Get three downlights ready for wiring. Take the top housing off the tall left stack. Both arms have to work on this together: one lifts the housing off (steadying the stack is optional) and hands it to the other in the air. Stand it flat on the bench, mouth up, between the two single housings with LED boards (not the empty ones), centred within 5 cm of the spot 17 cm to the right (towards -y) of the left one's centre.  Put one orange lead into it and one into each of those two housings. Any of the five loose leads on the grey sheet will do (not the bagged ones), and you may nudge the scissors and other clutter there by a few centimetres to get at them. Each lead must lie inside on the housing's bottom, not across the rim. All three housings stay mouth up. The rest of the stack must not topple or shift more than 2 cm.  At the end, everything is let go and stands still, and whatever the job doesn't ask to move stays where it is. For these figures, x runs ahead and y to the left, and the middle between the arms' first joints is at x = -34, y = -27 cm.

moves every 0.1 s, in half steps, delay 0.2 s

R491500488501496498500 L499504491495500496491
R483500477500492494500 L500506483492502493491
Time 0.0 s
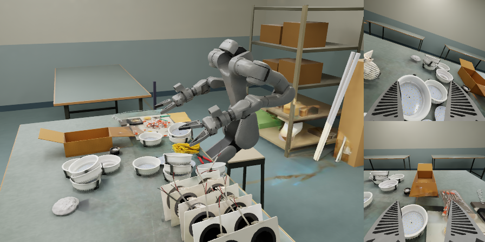C521 R461664737415541467465503594119e618621774 L499659618410533471461469587119e651622684

R467494455499486491485 L499510468483504488473e511524432
R455490440499482491485 L495512460478504484478e512530413
R466484458499488497494 L491506482486506491493
R465482460499488496486 L492502480487504493478
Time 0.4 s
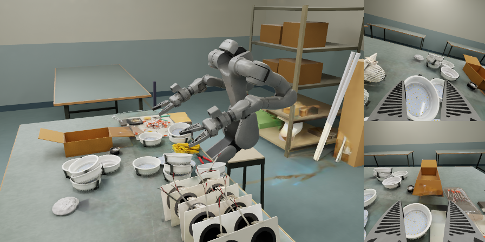C521 R457666732420547461459505591106e609633775 L500661613413537469459479589090e651625677

R461492448500484489485 L496510469483504488477
R451484440498482493494 L497514461480504484491e494524432
R449482442498482493486 L496510465481504487487e494518434
R449486442500482489485 L495512473483504488486
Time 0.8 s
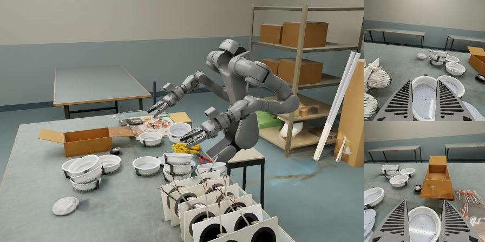C521 R451665723428552454450509586087e585652774 L499663607415540467461493592060e651630667

R447486445500482489493e305506603 L498512470483504488494
R445494447503482486486e296480615 L499508472486502491495
R436492441504478482486e284466596 L498506480490502492494
R428488445504480482494e288458572 L500506483492500493500
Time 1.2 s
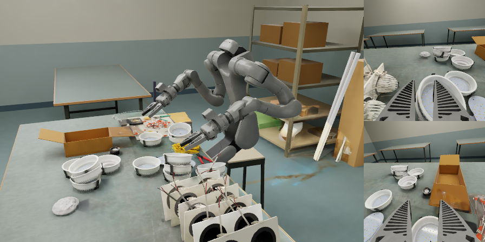C521 R444664711437554444442514580067e558660779 L499665601417543464463507593045e650633656

R438484465504486489500e340456558 L500502487495500496500
R442480479505490493490e379456542 L500500494
R455488482503492497490 Le504494489
R467490480501492496495 Le505494487
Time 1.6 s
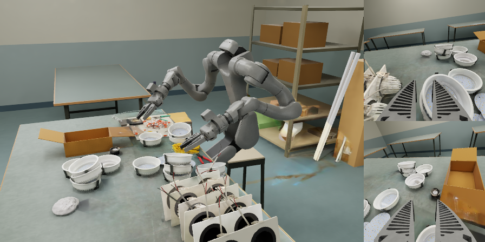C521 R438665702449559438435520573055e533656790 L499666598419545463464512593040e648634653

R478492479499494496500e453466526
R483492483501494498500e465462539
R481496493503496499495
R488496492501498498495
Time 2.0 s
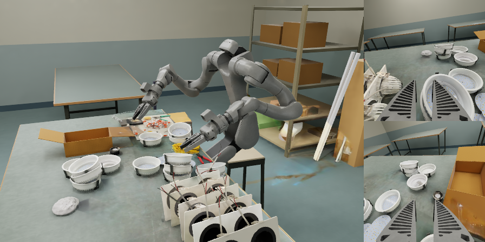C521 R432663697455562436431522569045e519650794 L499666598419545463464512593040e649633651

R491494490498498499500e483472530
R493498491e483464541
R491500497501498498500
R494502494 Le504492489
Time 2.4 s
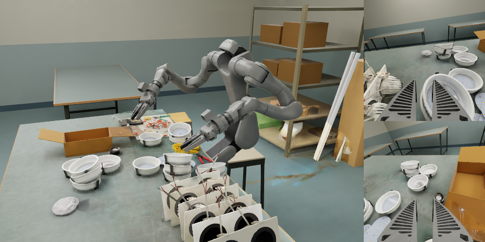C521 R430663695457562435430522568040e515645798 L499666598419545463464512593040e649633651

R493496495501498498500e483470524 Le505492487
R499498497e489472526
R492496504
hold
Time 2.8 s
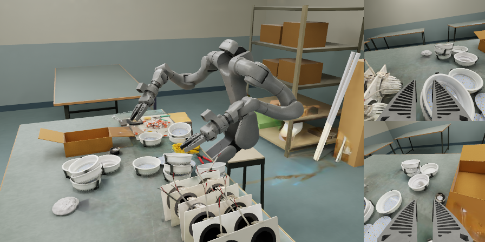C521 R429663694459564435429523567040e513640802 L499666598419545463464512593040e649632650

hold
hold
L497510497
L492520493
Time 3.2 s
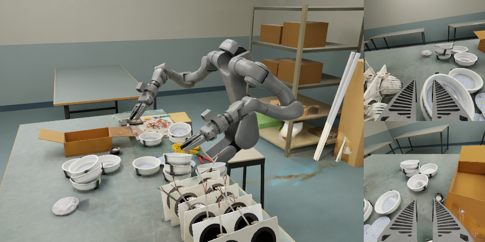C521 R428663694459564435429523567040e512639803 L499666598419545463464512593040e649632650

L490528492501500503500
L489524490
L494520494
L494516494
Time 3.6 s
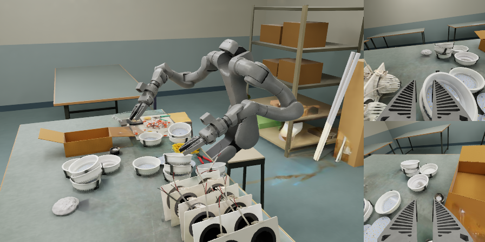C521 R428663694459564435429523567040e512639803 L497671597418544463464511593040e649633649

L494514494
L493512495
L494508498499502502500
L494508498e503496492
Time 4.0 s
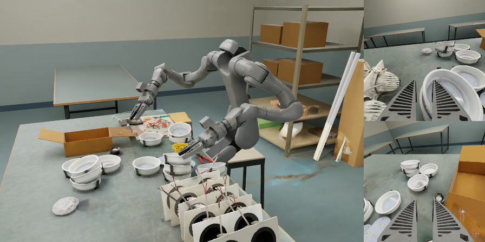C521 R428663694459564435429523567040e512639803 L497675596418544463464510593040e648633648

L499506497
L498506499
L498508499
L498508499
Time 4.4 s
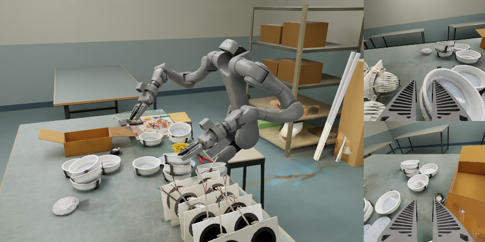C521 R428663694459564435429523567040e512639803 L496676595418544464465511593040e648633647

L497504501499500502460
L497500501499500502460
L501500498498500499483
L501502498498500499490
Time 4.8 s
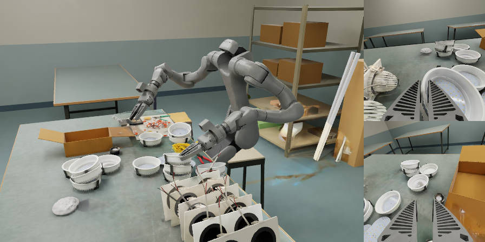C521 R428663694459564435429523567040e512639803 L495677596417543464465510593014e648633647

L501502498498500499490
L501502498500500500490
hold
hold
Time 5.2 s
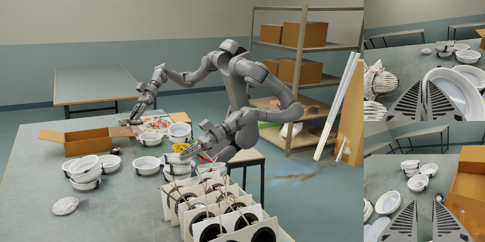C521 R428663694459564435429523567040e512639803 L495677595417543464465510593011e648633647

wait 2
R499500496503498499500 L502490501
R500502494503498497500 L501478503
R494500492508498496500e461468501 L496462511
R496502486511496493500e446458498 L490450516
R481490487513498494500 L474446527504502501490
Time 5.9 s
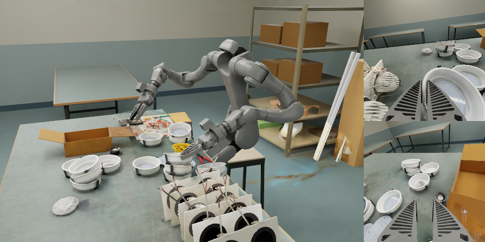C521 R430664692462566435429524566040e509637802 L496675595418544463465511593011e648633647

R481490481515498493500 L461450537508504501490
R483486477513496494500 L446460545510506501490
R482482479510496495500e441452475 L439472546510508501490
R487486483508498494500e453450490 L445478542508508503490e433548468
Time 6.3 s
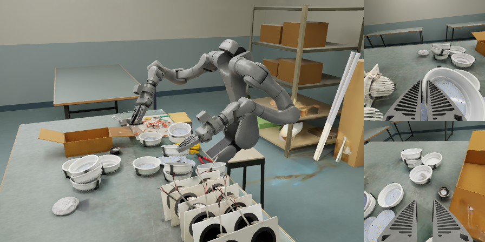C521 R430667688470575441429524566040e497631798 L492668601418547467466507594011e642639645

R475478491509500499500 L446484540508506503490e432542470
R482486485510498497500 L441494547510508501490
R492492480508496494500 L438494548510508501490
R492492480508496494500e461456478 L439496546510506501490
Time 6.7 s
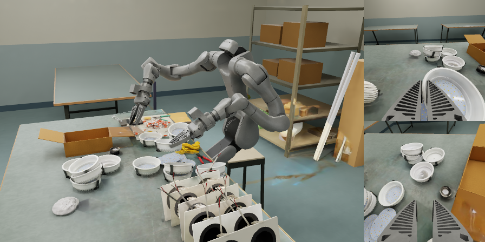C521 R430666685476581446429523566040e488623793 L481667610417549474471501596011e628649640

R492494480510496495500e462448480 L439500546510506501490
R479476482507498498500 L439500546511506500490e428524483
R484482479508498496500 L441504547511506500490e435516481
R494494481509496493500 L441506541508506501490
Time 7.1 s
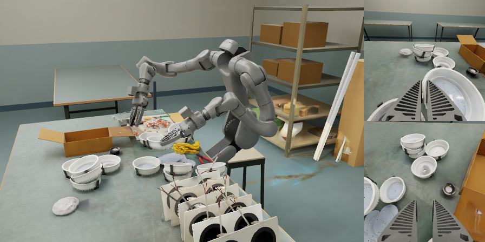C521 R430667681483585451428523566040e481617786 L470669620416552482475494597011e613657639

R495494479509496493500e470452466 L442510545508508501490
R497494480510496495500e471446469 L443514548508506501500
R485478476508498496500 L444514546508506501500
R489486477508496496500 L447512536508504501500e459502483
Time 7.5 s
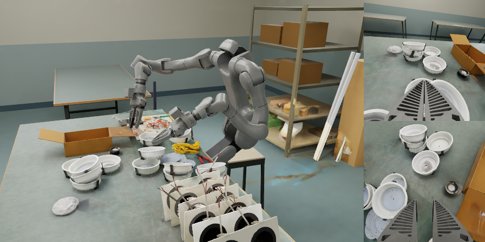C521 R430669678490590457428523565040e475611779 L459672630416554489479487597000e601660637

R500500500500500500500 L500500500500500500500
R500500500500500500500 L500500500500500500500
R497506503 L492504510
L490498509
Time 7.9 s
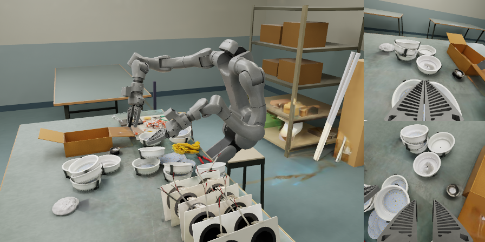C521 R429667676492591459428523566040e472606774 L454675634417555492481484597000e596660635

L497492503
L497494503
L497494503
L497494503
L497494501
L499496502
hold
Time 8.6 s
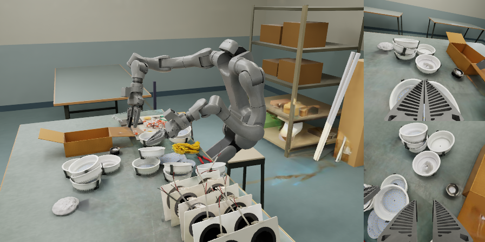C521 R429667675492591460428523566040e472606773 L453675635417555493481484597000e596660635

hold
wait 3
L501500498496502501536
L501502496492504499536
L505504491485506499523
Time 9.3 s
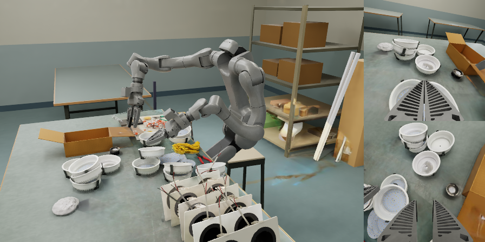C521 R429667676492591460428522566040e472606773 L453675635416554493482484597006e596660634

L505504487479508499500e519472435
L505512485477508500500e523462421
L509522482475508500500
L509532480477506498500
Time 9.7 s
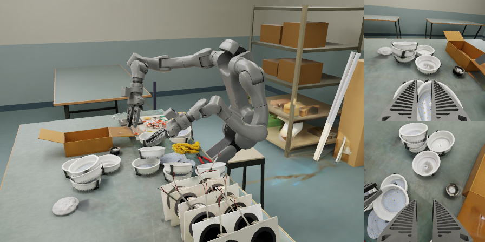C521 R429667676492591460428522566040e472606773 L453675635416553492486494599034e598657627

L507534486484506497500
L506526489490504499500e510476465
L503520491494502500500e509480474
L503522492
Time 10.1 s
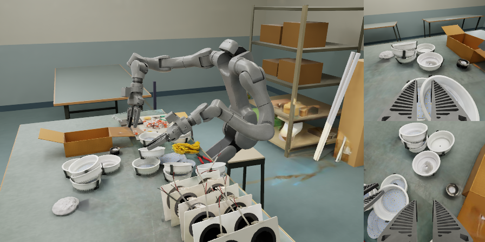C521 R429667676492591460428522566040e472606773 L454680632416553489491506599034e602651617

L501522496
L502516494
L502514494
L499510496
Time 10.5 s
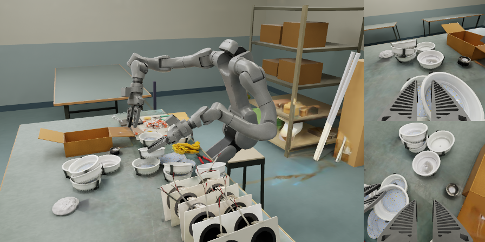C521 R429667676492591460428522566040e472606773 L455684632416553489491507599034e604648614

L499510496
L500510494
L502512494
L501510496498500499466
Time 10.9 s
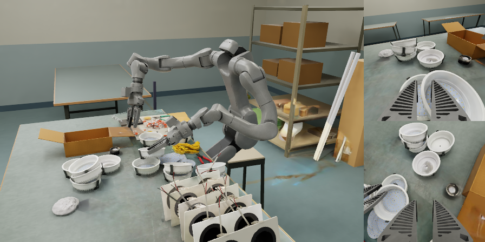C521 R429667676492591460428522566040e472606773 L455685631416553489491507599034e604648614

L501506498498500499466
L499502497498500499486
L499502496498500499489
L499502496498500499489
